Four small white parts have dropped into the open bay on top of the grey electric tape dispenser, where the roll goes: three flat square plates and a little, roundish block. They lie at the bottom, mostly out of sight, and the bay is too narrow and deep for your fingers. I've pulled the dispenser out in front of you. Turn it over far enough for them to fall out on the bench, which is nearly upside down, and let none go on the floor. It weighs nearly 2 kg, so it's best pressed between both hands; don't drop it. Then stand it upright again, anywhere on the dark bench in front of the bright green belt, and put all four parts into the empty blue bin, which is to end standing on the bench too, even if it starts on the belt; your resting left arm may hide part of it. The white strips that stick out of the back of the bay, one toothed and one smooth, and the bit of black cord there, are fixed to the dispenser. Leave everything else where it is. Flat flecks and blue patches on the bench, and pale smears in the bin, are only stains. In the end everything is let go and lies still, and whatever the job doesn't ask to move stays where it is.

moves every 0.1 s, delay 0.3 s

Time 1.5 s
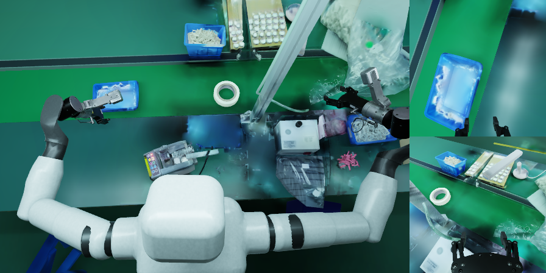C572 R621731369458560568586501551070e617708253 L395772365511595527531523408051e375714268

L502495512495508509500
L502496509496506506500
L500497506498503503500
L500499502
hold
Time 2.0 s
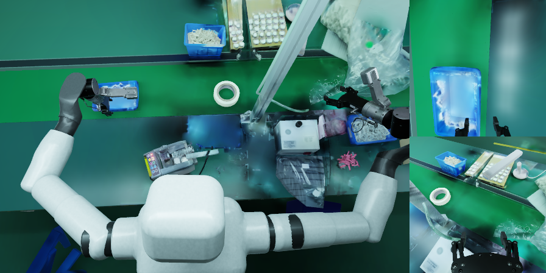C572 R621731369458560568586501551070e617708253 L399772372500599516509516402051e380705283

hold
hold
L501506500
L503513501
L505524501
L505531502499501500500e506501507
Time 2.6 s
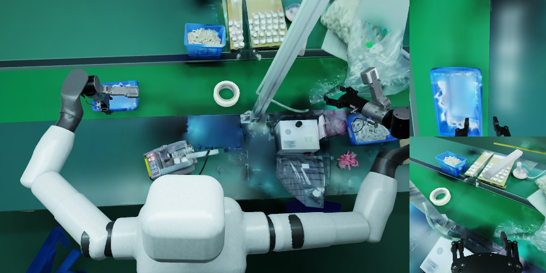C572 R621731369458560568586501551070e617708253 L399771373499599515508515402051e381704285

L503535502e507501508
L499533504
L500526503
L500522501
L499511500500500500460
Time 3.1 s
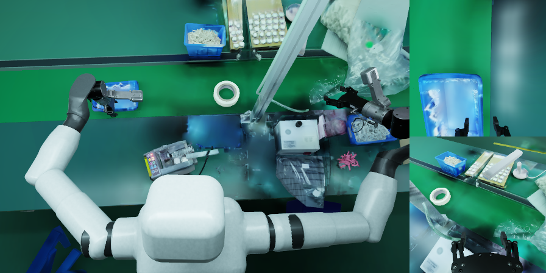C572 R621731369458560568586501551070e617708253 L401785375499599516508516402051e383705288

L500505499500500500460
L500501499500500500461
L500501500500500500480
L500501500500500500491
L500501499500500500491
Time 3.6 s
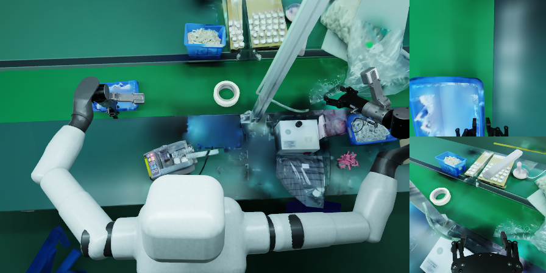C572 R621731369458560568586501551070e617708253 L400791375499599515508515401010e385708289

L500501499500500500491
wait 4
L500493500
L500486500
L497477497
L494471496
L483477482
L474485469e471481468
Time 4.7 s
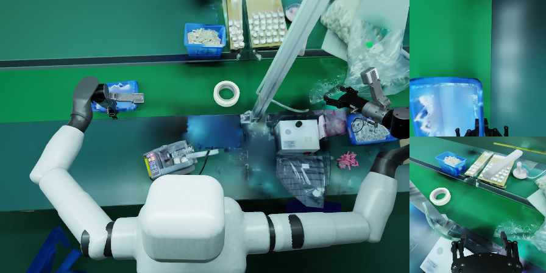C572 R621731369458560568586501551070e617708253 L400787373499599514507514401010e383706286

L467493460e469481461
L465494460
L467495460
L468496459
L468496460
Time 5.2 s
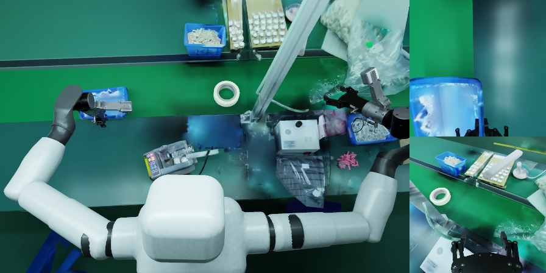C572 R621731369458560568586501551070e617708253 L390781360499599515508515401010e373699274

L468497460
L468498459
L468499458
L467499459
L467500459
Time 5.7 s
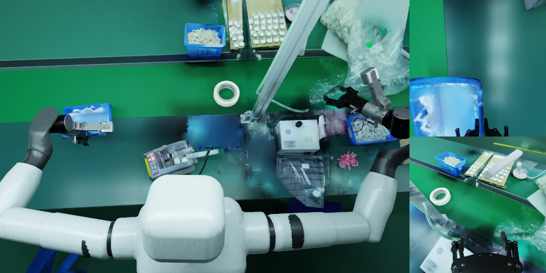C572 R621731369458560568586501551070e617708253 L373780336500599515507515401010e365691252

L468501459500499501491
L468501458
L468502458
L467503458
L470507461
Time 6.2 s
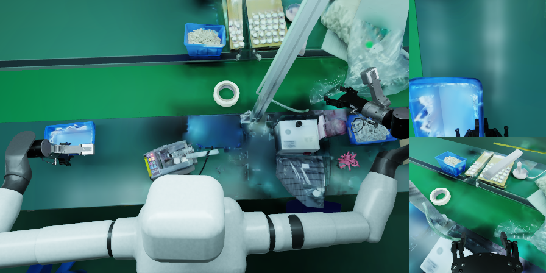C572 R621731369458560568586501551070e617708253 L358781315499599515507515401010e364681235

L471509464e504481490
L482514479e501489501
L491518491
L500516500
L500512501
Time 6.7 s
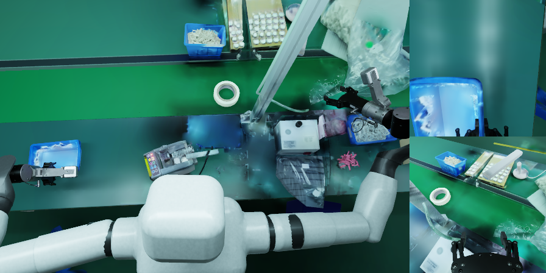C572 R621731369458560568586501551070e617708253 L345785297499599515508515401010e366674226

L499508502
L499507502
L499504502500500500540
L500502501500500500540
L500500501500500500534
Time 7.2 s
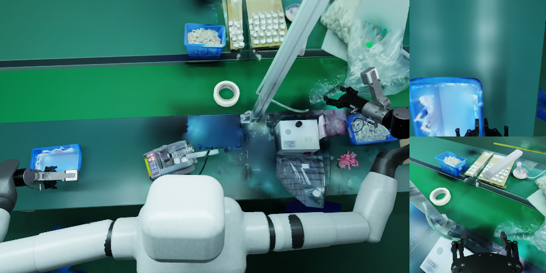C572 R621731369458560568586501551070e617708253 L345791298499599515508515401010e365675229

L500500501500500500514
hold
hold
hold
hold
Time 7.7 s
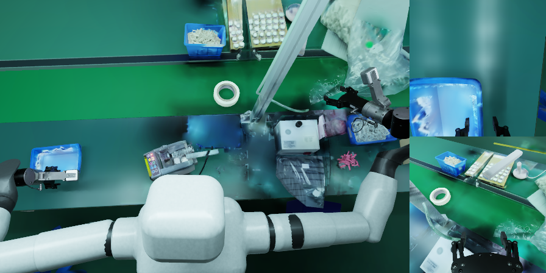C572 R621731369458560568586501551070e617708253 L345791297499599515508515401049e365675229

L500492500
L500485499
L500473498
L501465496
L500468497
L500476499
L501488500
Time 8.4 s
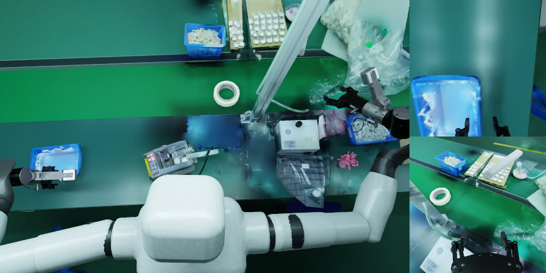C572 R621731369458560568586501551070e617708253 L345782296499599514508514401049e366672226

L501495501
hold
hold
hold
hold
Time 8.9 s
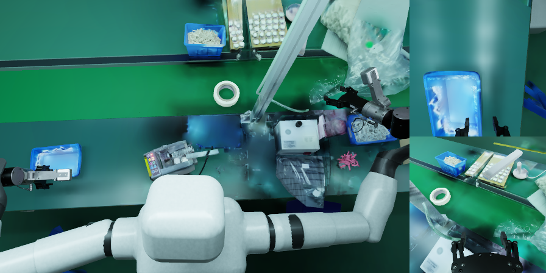C572 R621731369458560568586501551070e617708253 L345776295499599515508515401049e368669222

hold
R492502498498500501484 L505497503500502499506
R484504495497499503484 L509495505499503499506
R472507491495498505489 L517492511499506498500
R464509487492497507500e501498491 L523490514499509497500
R452511482490495509500e502495489 L532491518501512496500
R447514477488494509500 L538493520501514496500
R443516475487492510500 L542497520502515495500
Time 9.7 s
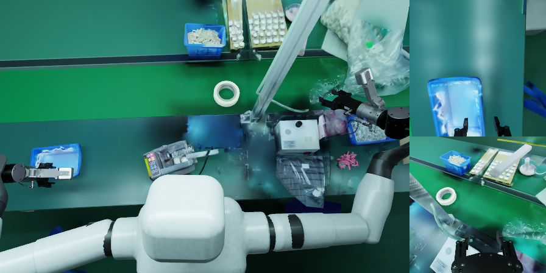C572 R611732366452561563584511553056e616709251 L351773298503599513501513401054e368670223

R442515475487491511500 L543499520503515495500
R443519477487491512500e502493499 L543501517503515496500
R443521478487492512500e503491501 L543502517503515496500
R446526477487492510500 L543505517503515495500
R445526477488493510500 L543507517502515495500
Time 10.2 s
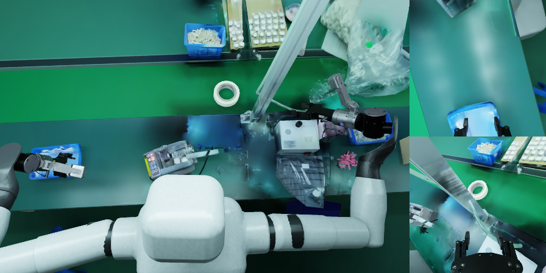C572 R583739354433561542572539558056e616710249 L371772308513598514477517404054e366674227

R445522476490495510500 L544507517501515496500
R446520472491496510500e495514493 L544506517500514496500
R449520467492499510500e493514482 L544505517500515497500
R453525462492501509500 L543504517499515497500
R452524460491502510500 L544502517498515497500
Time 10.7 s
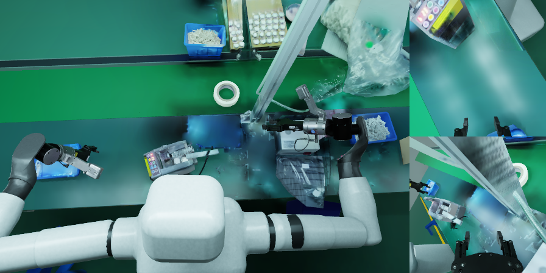C572 R556750342419555523557562554056e614714247 L392774316524596512455522413054e364682236

R452523461491502509500e486518471 L543501518498515498500
R450520464492501508500e489511478 L543500518498515498500
R449521464491500506500 L543499518497515499500
R446519467490500506500 L544498518496515499500
R445518469490500506500e487514492 L545496517496515499500
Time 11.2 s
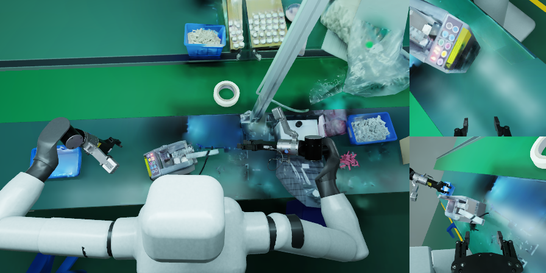C572 R533761324413546518549576542056e608723236 L412776324529596501434520428054e365693253

R444515470491500505500e490510496 L544495517495515500500
R445516469491499504500 L544496516495515501500
R443513471492501504500 L542495517495515503500
R442511474493502502500e479519494 L541494516495515503500
R449507477494502502500e484514498 L534493515496513504500
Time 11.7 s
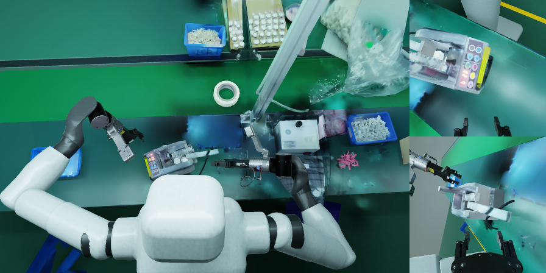C572 R507771308410542512544586528056e601731230 L434774332528595484417515446054e374699275

R457507481495502501500 L528494512496511504500
R467504487496502500500 L520496510497508503500
R474502491497501500500 L514498508498506503500
R487500497e497504503 L507500504499503502500
R495498499e503500504 L502500502
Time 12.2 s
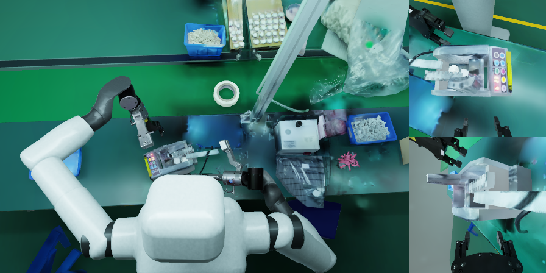C572 R485777297410543511544588517056e592738227 L451771337520594471407508464054e388690296

hold
hold
hold
hold
hold
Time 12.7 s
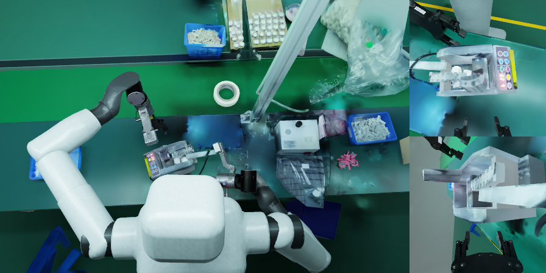C572 R481777296410543511544588516056e589740227 L453771338517594470406506466054e392687300

hold
L502505497
L503509494
R494504500 L506517488
R489508499 L508522484501500500500e502494502
R480514498500501500500 L509524482e504491503
R474517497 L506522483
R476514496 L506518487
R482511497 L506514488500501501500
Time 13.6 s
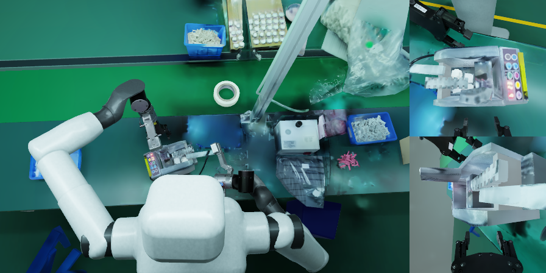C572 R477780296411543512545588516056e587742228 L456779334518594471406507466054e393688301

R491506501500501501500 L504508492e505493503
R496501503 L503503493e505489504
R499500504 L500500497
R499500504 L501500497
R499501504 L502500496
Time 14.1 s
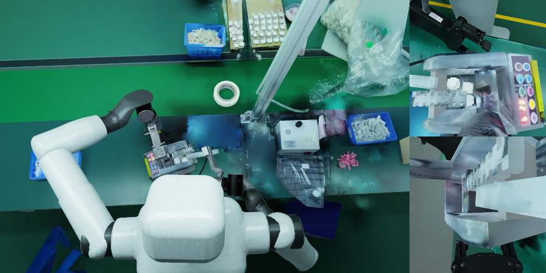C572 R470784295410542513544588516056e582746228 L458785329516594471406506466054e394687302

R499501504 L502500496499501499500
R500501504501501500500 L501500497e504491503
R500501504 L501501497e505490503
R500501504 L501501496
R499501504 L502500495
